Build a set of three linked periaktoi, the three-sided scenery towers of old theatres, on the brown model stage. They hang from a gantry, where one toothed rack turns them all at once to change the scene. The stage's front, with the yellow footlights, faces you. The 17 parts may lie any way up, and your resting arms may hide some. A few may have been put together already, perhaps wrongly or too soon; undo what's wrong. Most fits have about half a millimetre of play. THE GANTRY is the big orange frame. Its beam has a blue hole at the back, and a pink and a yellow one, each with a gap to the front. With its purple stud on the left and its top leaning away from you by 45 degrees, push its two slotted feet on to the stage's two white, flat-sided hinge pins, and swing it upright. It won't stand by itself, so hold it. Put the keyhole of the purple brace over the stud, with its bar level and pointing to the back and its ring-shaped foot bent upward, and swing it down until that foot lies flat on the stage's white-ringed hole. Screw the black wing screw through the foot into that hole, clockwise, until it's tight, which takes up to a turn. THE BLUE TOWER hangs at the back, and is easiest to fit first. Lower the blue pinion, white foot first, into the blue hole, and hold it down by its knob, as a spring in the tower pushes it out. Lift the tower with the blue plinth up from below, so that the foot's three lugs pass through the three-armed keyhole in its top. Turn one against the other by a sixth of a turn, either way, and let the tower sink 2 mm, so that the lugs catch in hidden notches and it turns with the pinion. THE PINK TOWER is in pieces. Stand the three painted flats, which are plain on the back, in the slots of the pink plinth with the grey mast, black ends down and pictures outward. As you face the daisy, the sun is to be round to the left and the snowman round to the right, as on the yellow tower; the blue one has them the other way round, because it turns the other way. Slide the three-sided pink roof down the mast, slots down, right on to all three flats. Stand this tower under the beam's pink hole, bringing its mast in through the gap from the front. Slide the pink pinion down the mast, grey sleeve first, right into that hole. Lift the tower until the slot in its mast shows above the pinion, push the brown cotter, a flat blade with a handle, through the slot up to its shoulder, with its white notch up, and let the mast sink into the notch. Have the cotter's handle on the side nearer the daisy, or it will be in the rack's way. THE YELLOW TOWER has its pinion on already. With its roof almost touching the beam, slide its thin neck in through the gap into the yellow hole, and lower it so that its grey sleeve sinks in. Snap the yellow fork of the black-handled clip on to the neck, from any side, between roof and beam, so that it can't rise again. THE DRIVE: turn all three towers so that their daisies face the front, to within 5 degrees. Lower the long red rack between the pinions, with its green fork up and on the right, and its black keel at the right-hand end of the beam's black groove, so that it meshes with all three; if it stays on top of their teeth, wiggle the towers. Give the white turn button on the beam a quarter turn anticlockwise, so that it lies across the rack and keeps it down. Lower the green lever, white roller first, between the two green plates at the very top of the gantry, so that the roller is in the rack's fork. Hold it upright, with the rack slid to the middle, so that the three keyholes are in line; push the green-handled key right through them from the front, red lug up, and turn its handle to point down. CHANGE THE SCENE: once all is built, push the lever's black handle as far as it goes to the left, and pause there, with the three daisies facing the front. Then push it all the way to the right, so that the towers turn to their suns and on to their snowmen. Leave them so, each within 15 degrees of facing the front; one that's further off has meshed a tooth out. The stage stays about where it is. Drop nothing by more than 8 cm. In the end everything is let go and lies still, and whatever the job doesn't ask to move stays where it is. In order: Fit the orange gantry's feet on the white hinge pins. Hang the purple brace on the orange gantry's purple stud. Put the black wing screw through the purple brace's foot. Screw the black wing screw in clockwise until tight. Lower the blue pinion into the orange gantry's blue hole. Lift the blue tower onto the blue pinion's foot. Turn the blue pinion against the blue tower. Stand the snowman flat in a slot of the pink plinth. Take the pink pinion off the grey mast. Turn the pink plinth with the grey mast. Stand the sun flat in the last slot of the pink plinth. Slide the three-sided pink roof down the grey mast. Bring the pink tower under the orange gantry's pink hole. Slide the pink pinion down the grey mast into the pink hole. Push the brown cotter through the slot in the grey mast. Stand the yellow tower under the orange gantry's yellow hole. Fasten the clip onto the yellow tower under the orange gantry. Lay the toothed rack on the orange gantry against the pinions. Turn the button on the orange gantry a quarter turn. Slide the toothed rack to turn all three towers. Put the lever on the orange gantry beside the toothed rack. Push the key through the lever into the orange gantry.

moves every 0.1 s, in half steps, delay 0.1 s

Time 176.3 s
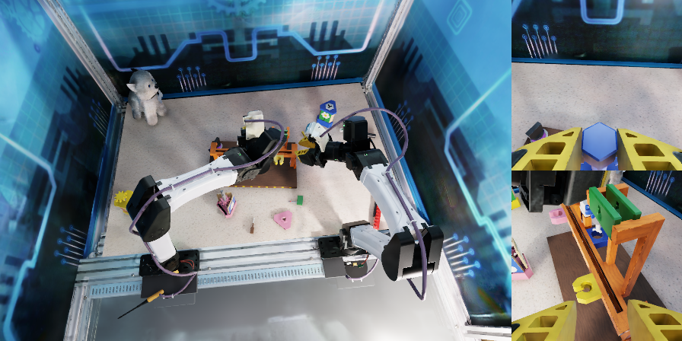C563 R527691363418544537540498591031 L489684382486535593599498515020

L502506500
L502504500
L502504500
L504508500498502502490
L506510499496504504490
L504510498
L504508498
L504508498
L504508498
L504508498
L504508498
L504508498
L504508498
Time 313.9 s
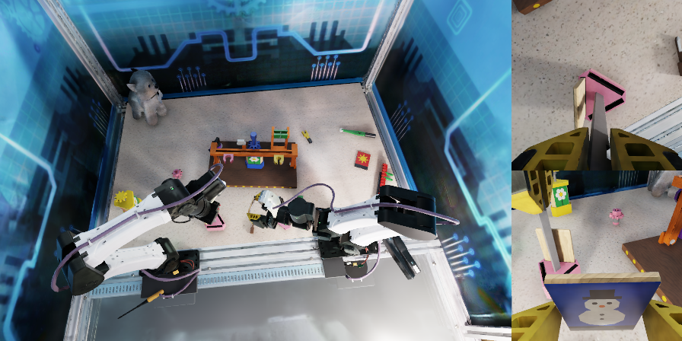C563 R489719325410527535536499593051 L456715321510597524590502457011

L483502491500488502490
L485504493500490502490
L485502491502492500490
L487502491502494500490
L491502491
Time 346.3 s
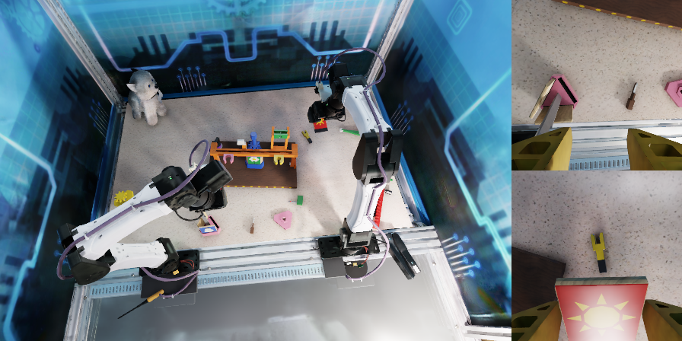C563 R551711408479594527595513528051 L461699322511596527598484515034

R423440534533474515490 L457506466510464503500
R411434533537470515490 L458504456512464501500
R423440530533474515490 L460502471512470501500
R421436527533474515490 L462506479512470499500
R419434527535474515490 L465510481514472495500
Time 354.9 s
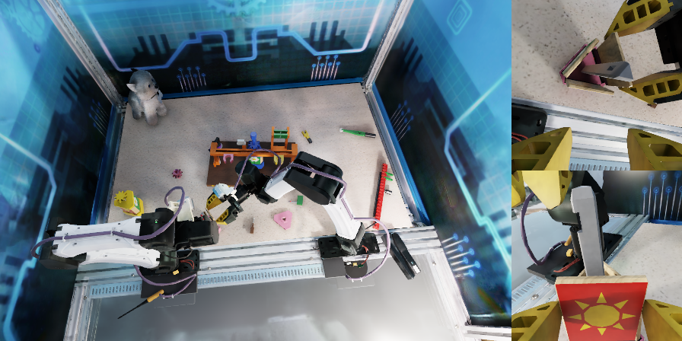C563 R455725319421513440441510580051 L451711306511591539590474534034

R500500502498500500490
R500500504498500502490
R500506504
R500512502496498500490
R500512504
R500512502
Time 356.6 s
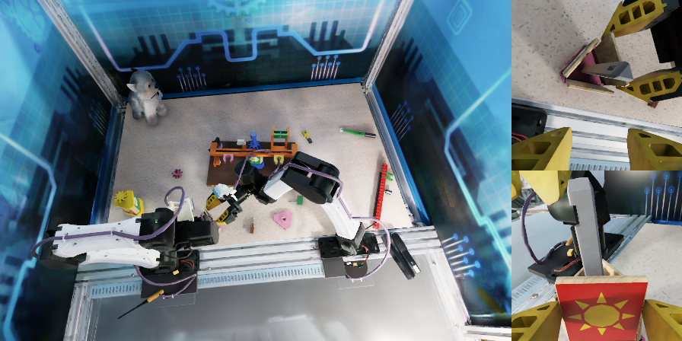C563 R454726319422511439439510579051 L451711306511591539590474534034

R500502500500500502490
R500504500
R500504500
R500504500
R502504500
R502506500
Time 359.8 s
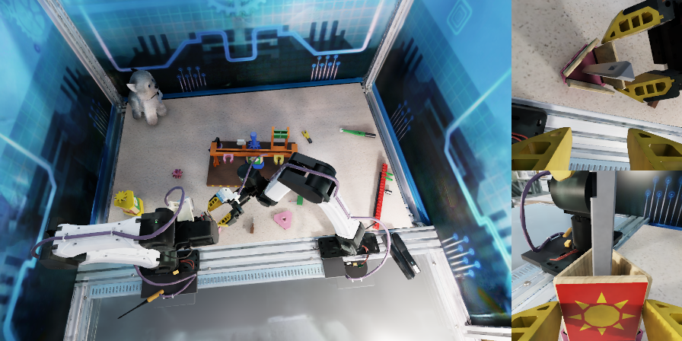C563 R456730319421512440440499580051 L451711306511591539590474534034

R496492502
R498490500
R498488500
R496490500
R496490500500498504515
R496490500500498504515
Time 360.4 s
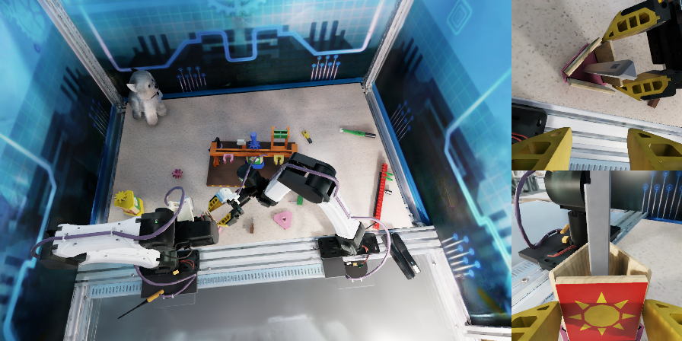C563 R456731319420513441440501580051 L451711306511591539590474534034

R496490500500498504514
R496490500
R496490500
R498492500
R518502504500496500500
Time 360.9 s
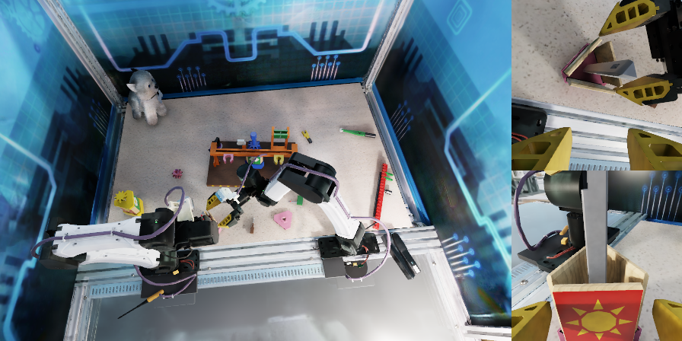C563 R455731319420512441441500580065 L451711306511591539590474534034

R536510507500494498500
R545510514500494496500
R552510523499496494500
R548508530497504490500
R541502532495510488500
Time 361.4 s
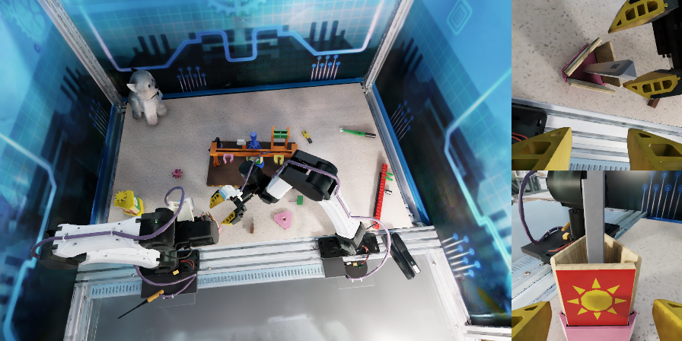C563 R459732323421513440440501580065 L451711306511591539590474534034

R529500516492514479500
R518502506490518473500
R512502495487524465500
R513504491486528457500
R519504486484532452500
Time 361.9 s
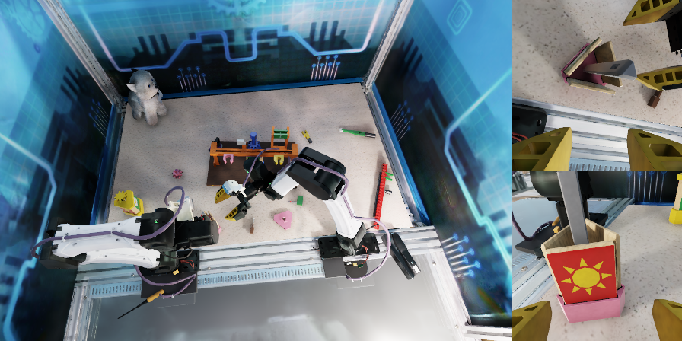C563 R462732326417519447448511585065 L451711306511591539590474534034

R522504480486534451500
R532510481486536449522
R538516483486538447522
R547522486488538447511
R556528485488540447500
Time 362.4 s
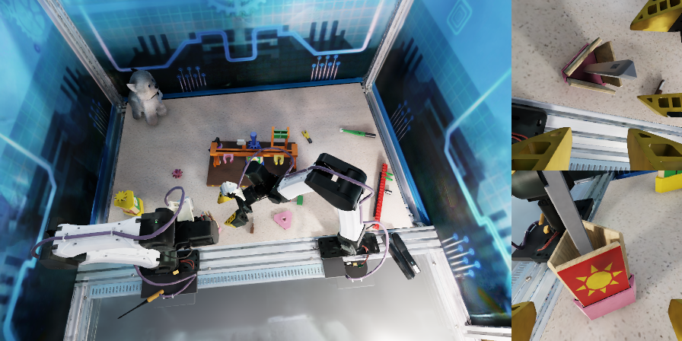C563 R464730323416536461469527591086 L451711306511591539590474534034

R565532485490540447500
R573532486494542447500
R581534489496542448500
R587534491498544448500
R597538494500544450500
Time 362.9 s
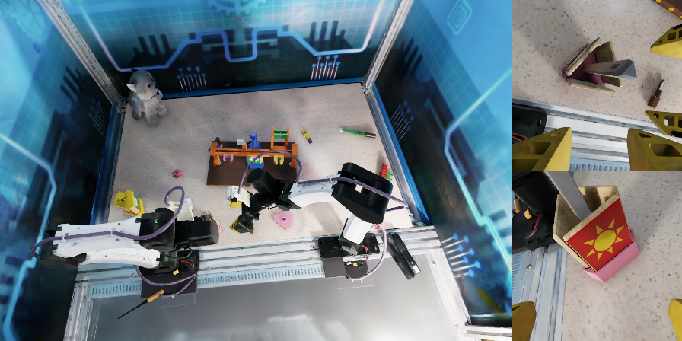C563 R472731319421556477497535594086 L451711306511591539590474534034

R605540497502544450500
R614542500506546450500
R618540504508546451500
R624540507512546453500
R628540511514546453500
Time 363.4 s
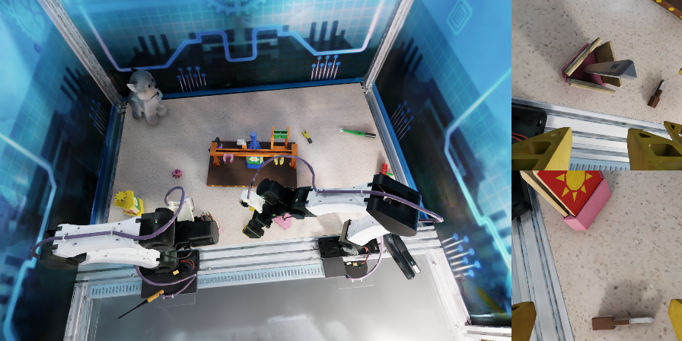C563 R487733317432574495526531591086 L451711306511591539590474534034

R605538511511536461500
R607536515513534463500
R611534517515534463500
R605530513515530467500
R599524512516528471500
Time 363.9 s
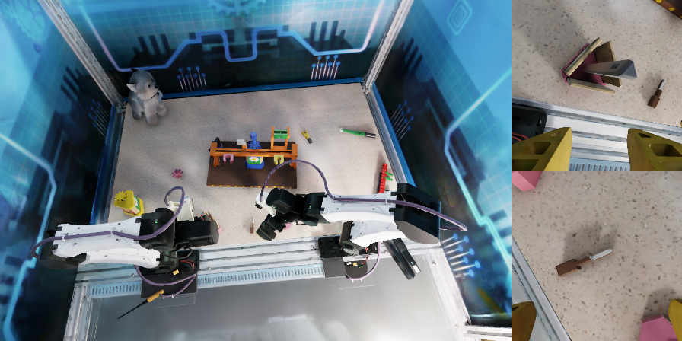C563 R502736318447584512548519585086 L451711306511591539590474534034

R593524514516524473500
R591524512516522475500
R581522513516520479500
R573518510516516481500
R566516508513514485500
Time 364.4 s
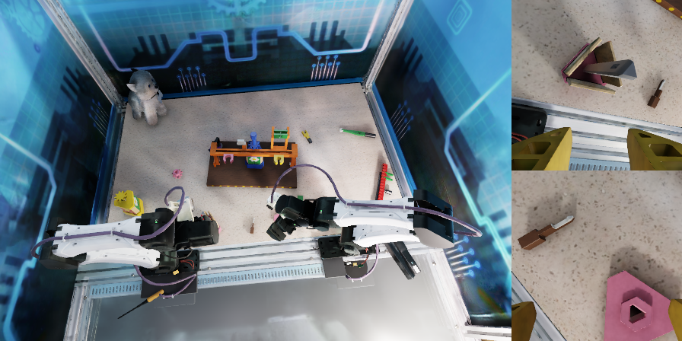C563 R512737319455586523559509580086 L451711306511591539590474534034

R560514507513510487500
R556516507511510487500
R553516509511510487500
R553518509511510487500
R553518511511508487500
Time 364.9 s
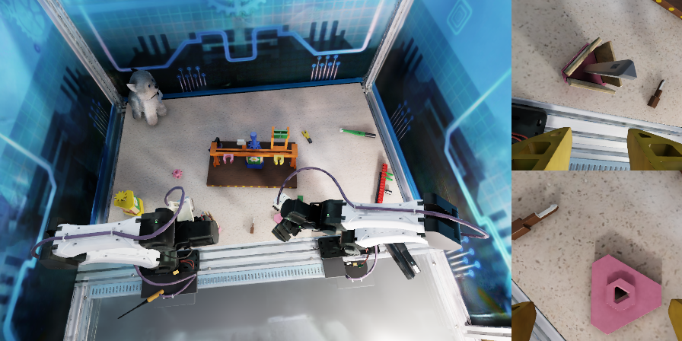C563 R517736319457586528562506578086 L451711306511591539590474534034

R547516510511508487500
R541516510509506487500
R536516507507504487500
R534516507507504489500
R534516507507504489500
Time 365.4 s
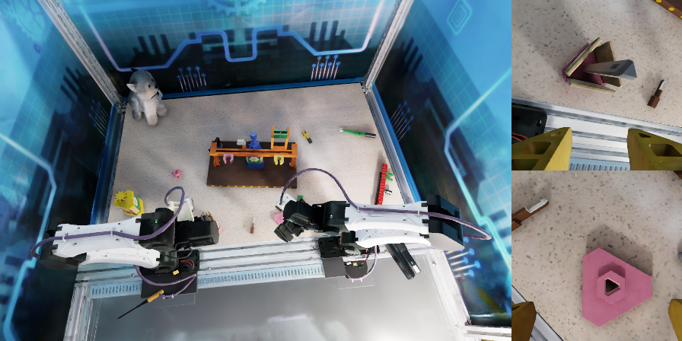C563 R519736319458586530564504577086 L451711306511591539590474534034

R534516507507504489500
R528512506507504491500
R518508506505502492500
R510504503
R504502502
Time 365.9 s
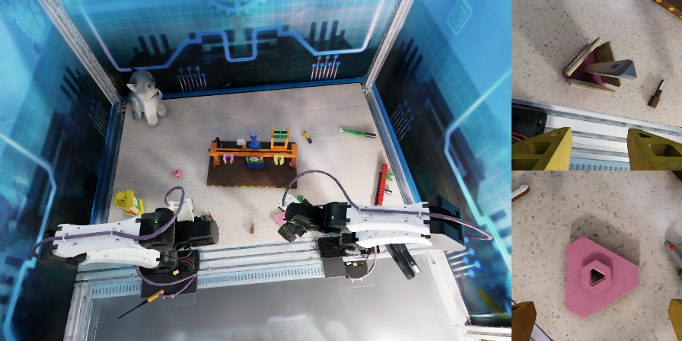C563 R523738320463587533565499576086 L451711306511591539590474534034

hold
hold
hold
R475500506499498510500
R457498512500496518500
R453498512500496520500
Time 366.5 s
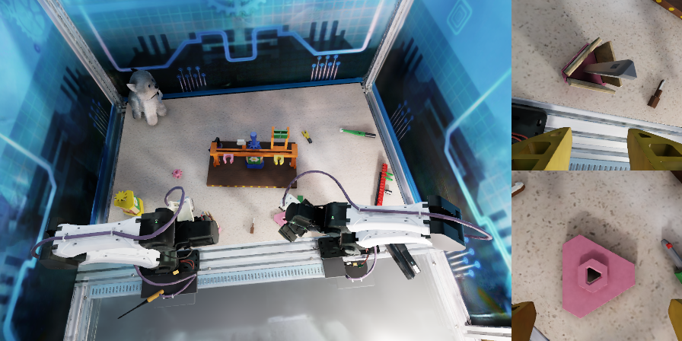C563 R523739320463586534565498576086 L451711306511591539590474534034

R459508513499496514500
R467518509497496510500
R471518506497494508500
R478516502496494506500
R478512502496494504500
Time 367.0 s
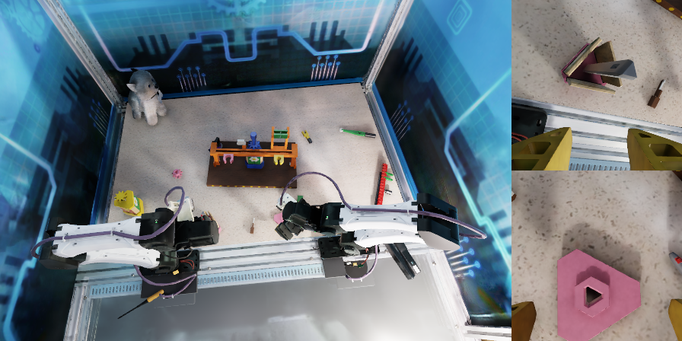C563 R520742322462585535566499575086 L451711306511591539590474534034

R482512502496496502500
R486516501494496501500
R486510499496496504500
R486510499496496504500
R486512499496494504500
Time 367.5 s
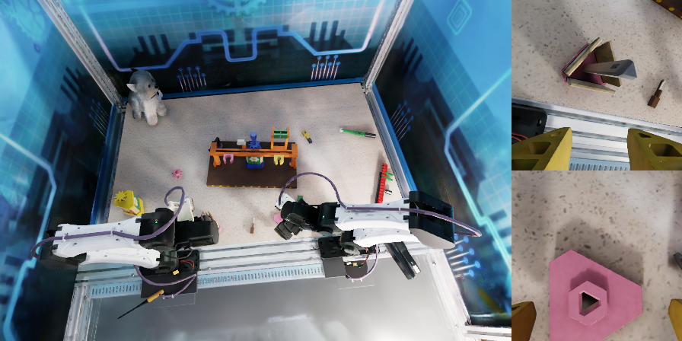C563 R520745323464587535566498575086 L451711306511591539590474534034

R486514499496496502500
R486510499496496504500
R484504499496496506500
R484500497496496506500
R486502497496496506500
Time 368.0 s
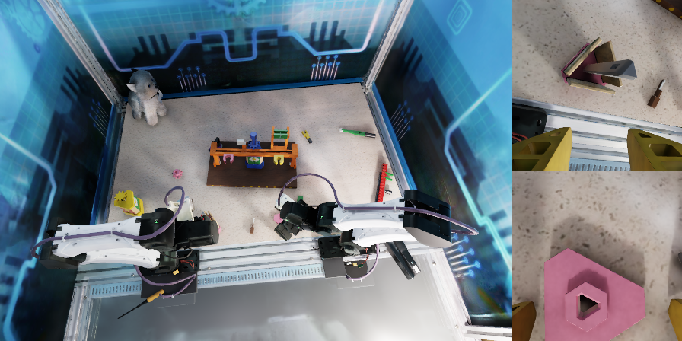C563 R520747323465587535566497575086 L451711306511591539590474534034

R486502497496496506500
R486502497496496506500
R488500497496496504500
R490500497
R494500497
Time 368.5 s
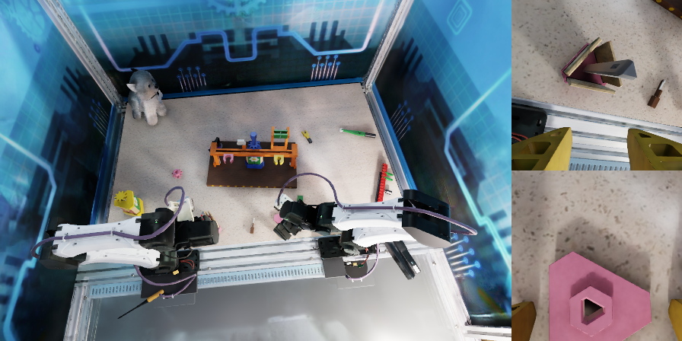C563 R519747323463587533566499575086 L451711306511591539590474534034

R496498500
hold
hold
hold
hold
R500498502500500500460
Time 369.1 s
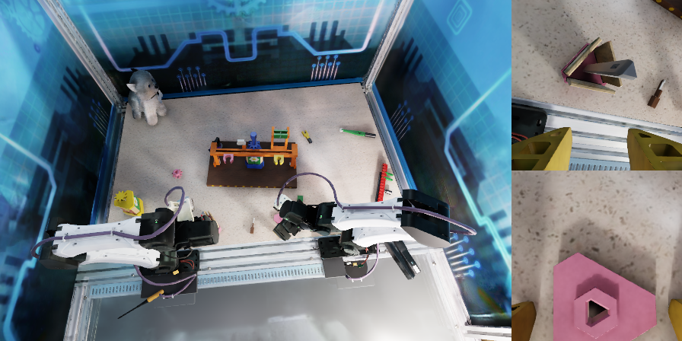C563 R519747323463587532565500576086 L451711306511591539590474534034

R500498502500500500460
R500498500500500500460
R498498500500500500460
R498498500502500500460
R498498500500500500460
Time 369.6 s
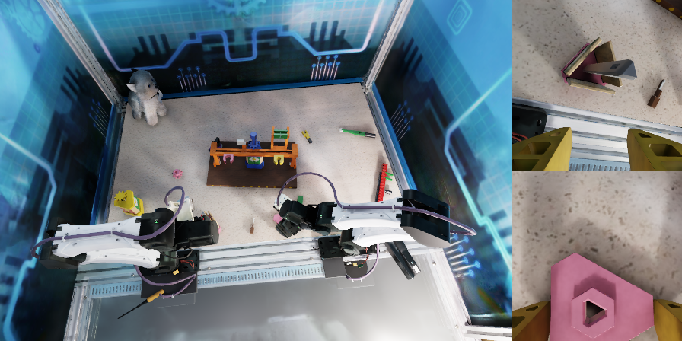C563 R519747323463587532565500576063 L451711306511591539590474534034

R504484498500500496490
R512472497499500494490
R504456498500500498490
R496444502502500504490
R496460502
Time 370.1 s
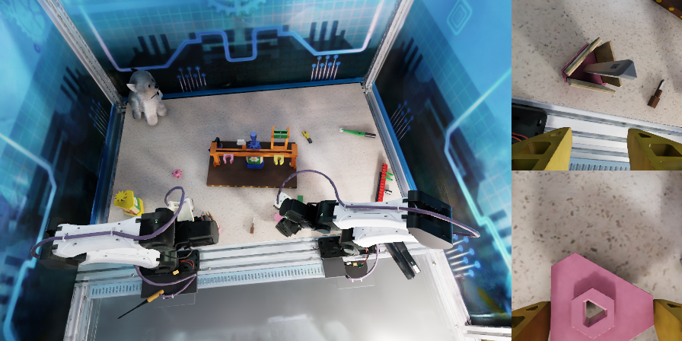C563 R519743323463587532565500576063 L451711306511591539590474534034

R502478500
R506492499
R506494499
R502492500
R500490500
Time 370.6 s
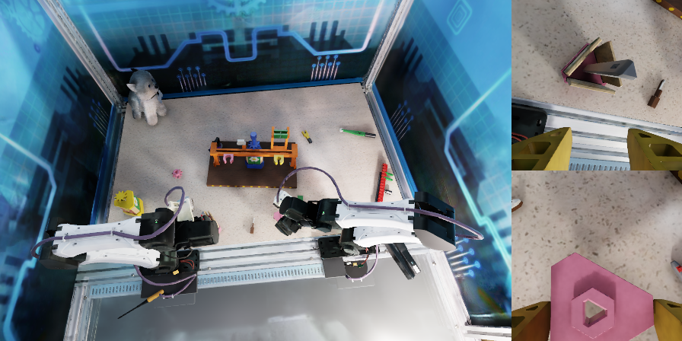C563 R519741323463588532565500576063 L451711306511591539590474534034

R498492500
R498492500
R498494500
hold
hold
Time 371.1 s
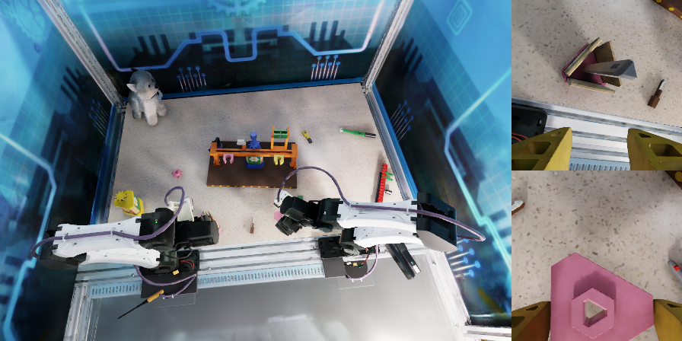C563 R519740323463587532565500576063 L451711306511591539590474534034

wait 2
L512480505500516504500
L521462512499532508500
L534440529499540508500
L542432544501542510500
L542438548501542514500
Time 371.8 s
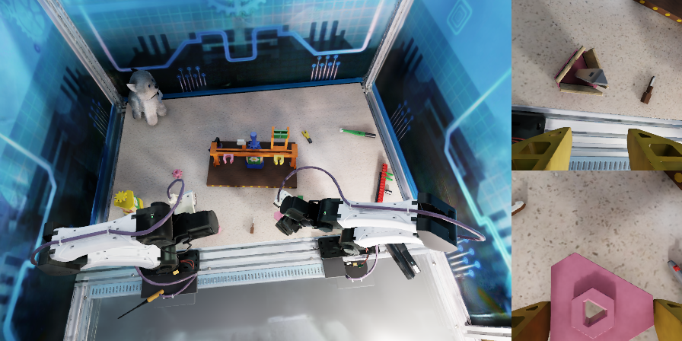C563 R519739323463587532565500576063 L453705309514591538594476525034

R504488496500496496490 L542444554501538514500
R509476491499490492490 L539444560501532510500
R511466487497486490490 L537442565503528506500
R513478487497488490490 L528456545502522502500
R499472486497484490490 L524460546504522502500
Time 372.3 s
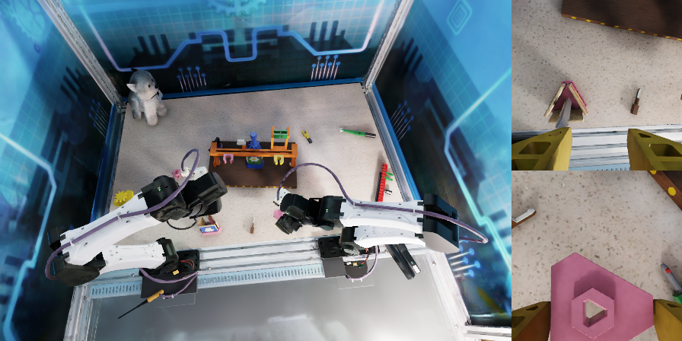C563 R518734323462587531563499578063 L458695322510592538598485511034

R481462486497480492490 L520458554504520502500
R461444489496476498490 L518452570506518503500
R465458487496478498490 L517462558504516502500
R465468483497476494490 L513464557504518502500
R461470483497472492490 L509462563506518503500
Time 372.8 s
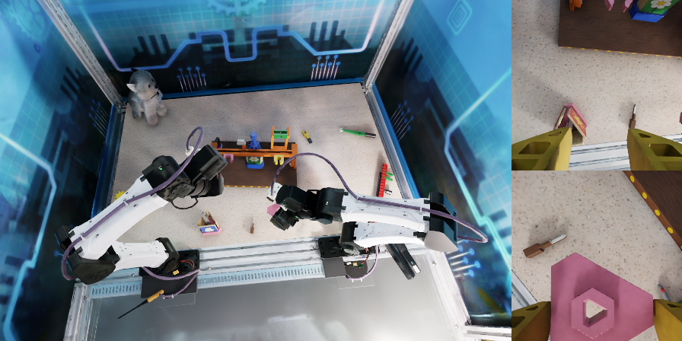C563 R512722323458586529556500583063 L460688333509591539599489503034

R447458483497470492490 L506456575508516503500
R455466484497474494490 L507466561506516503500
R451472482497472494490 L503468562506516503500
R450476480497470492490 L496468568506516504500
R438470479497466492490 L491462580508516505500
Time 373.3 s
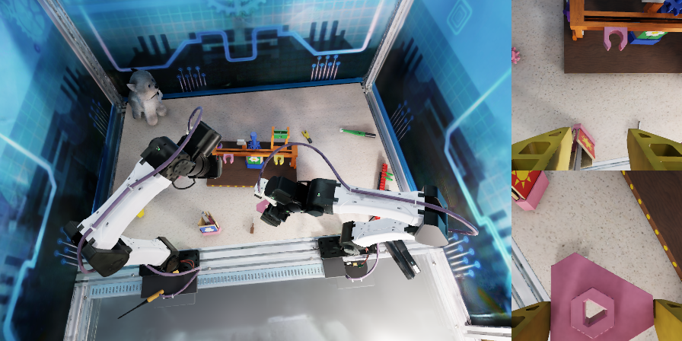C563 R502712323455586524544499590063 L458682345508590542600493497034

R451478482498472496490 L497470562508514503500
R450482480498470496490 L491474559506514503500
R444484477499468494490 L484474565506512503500
R426476478499464494490 L475468582508510503500
R444488479497472494490 L485478563506510503500
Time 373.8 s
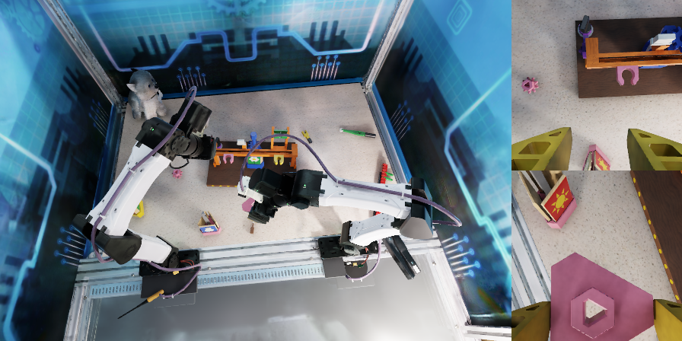C563 R491703322451586518530497595063 L453677358506589546600497493034

R446492479497470494490 L485484555506506501500
R442494477497468494490 L483486555504504500500
R424488475498462496490 L474482566506498499500
R442496475498470496490 L483486555
R440504475498470496490 L490490541
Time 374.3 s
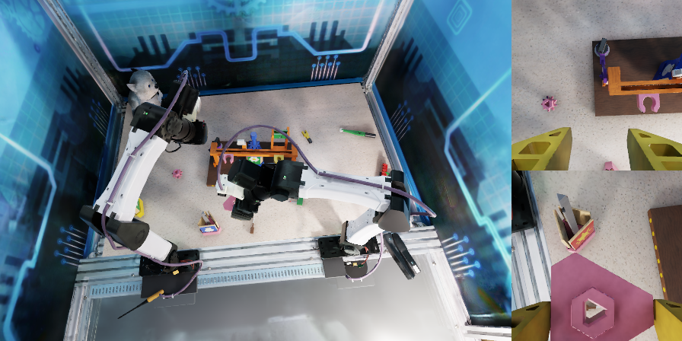C563 R477696321448585511514496599063 L446675368501588547600502494034

R434508476498470496490 L495488536504504498500
R414506479498468498490 L490486541506502499500
R428512478498472498490 L493490536
R434526478496476498490 L498492526
R441538481496480496490 L504492520504502494500
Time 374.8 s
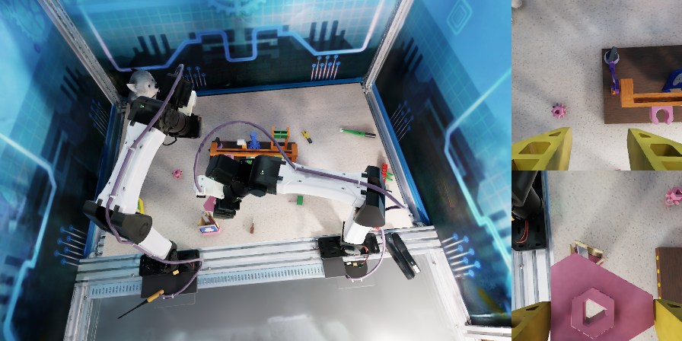C563 R464693320445584505500494600063 L443674373499588548600504494034

R439544485496482496490 L508490519504502494500
R443546485496484496490 L508492519504502494500
R449538484496486496490 L508492519504502494500
R459528484496488500490 L507494517503500494500
R471530484494490497490 L507496513
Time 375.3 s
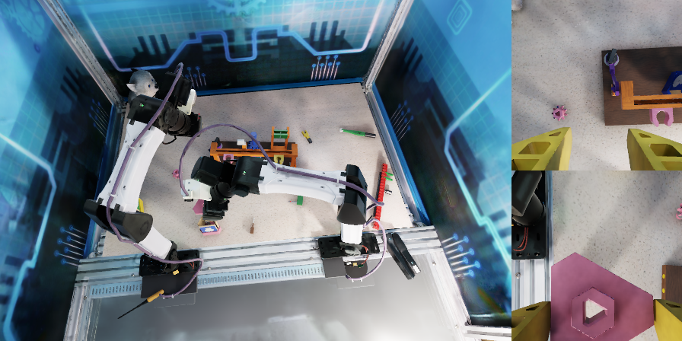C563 R455697320447585502494494600063 L443674374500587548600503493034

R481538484494490496490 L505496508
R481542484494490496490 L504498504
R481546484494490496490
R481546484494492496490
R481550484494492496490
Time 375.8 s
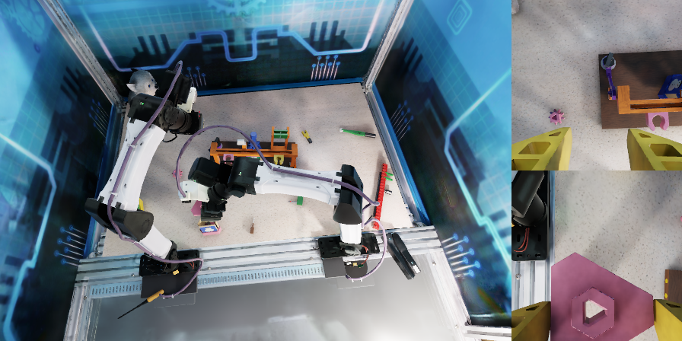C563 R454698319448585501492494600063 L444673375502587549600502493034

R481550484494492496490
R483546485494492497490
R485544485494492497490
R485542485494492497490
R487542485494494496490
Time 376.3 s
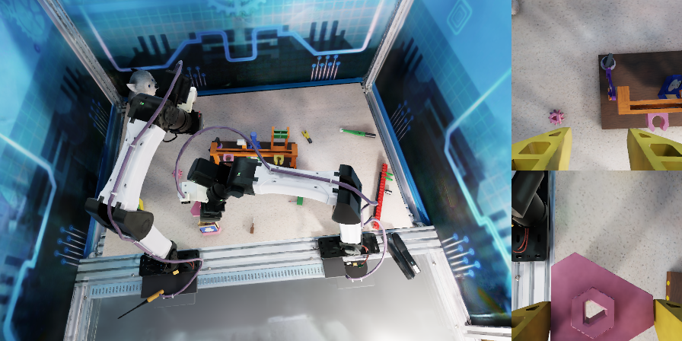C563 R453699319448585500491494599063 L444673375502587549600502493034

R487542487496494496490
R491538487496494496490
R495526490
R496508496
R496496500
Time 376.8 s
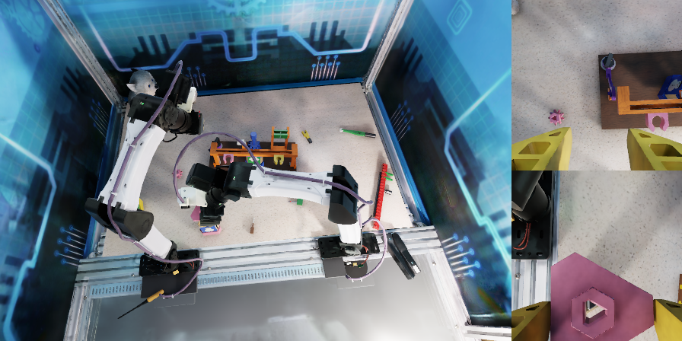C563 R452705317450586497488497599063 L444673375502587549600502493034

R498496500
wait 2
R502504504498502500490
R501510506496500502490
R501512506
R501512506
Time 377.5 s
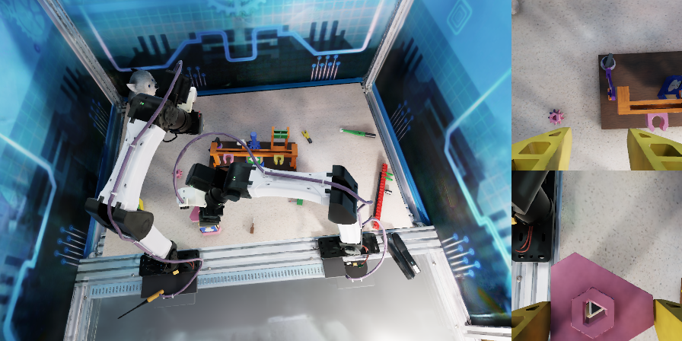C563 R451705317449586496487498599063 L444673375502587549600501493034

R502504504
R501504506
R503506506
R503506506
R505508506
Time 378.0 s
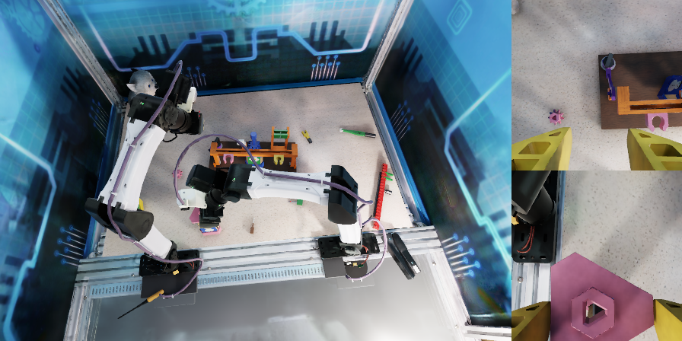C563 R451706316448585494487498599063 L444673375502587549600501493034

R505510506
R505510506
R509518507
R512524505
R514524505499502494490
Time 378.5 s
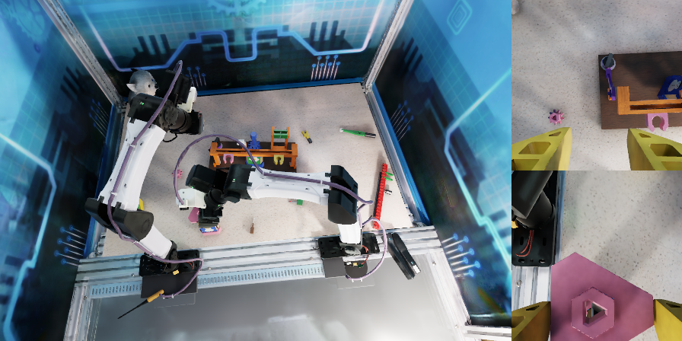C563 R449706317446584495487497599063 L444673375502587549600501493034

R520526504499502490490
R526528502497502488490
R526528502497502488490
R528528502497502488490
R530528503497502486490
